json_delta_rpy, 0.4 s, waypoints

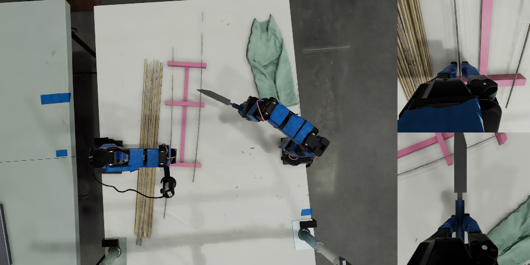R 147 -134 110, 15 20 -97, 89 -44 4, 15. L -7 112 29, 1 -2 -100, -11 -99 2, 13. Camera 27 24 809, 6 -1 -100, -2 -100 1

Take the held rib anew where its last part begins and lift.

{"right": {"rotation": {"roll": 0.0, "pitch": 0.0, "yaw": 0.1}, "grip": 0.00}, "left": {"position": {"x": 48.1, "y": -1.1, "z": 19.1}, "rotation": {"roll": -1.2, "pitch": -0.2, "yaw": 0.6}, "grip": 0.13}}
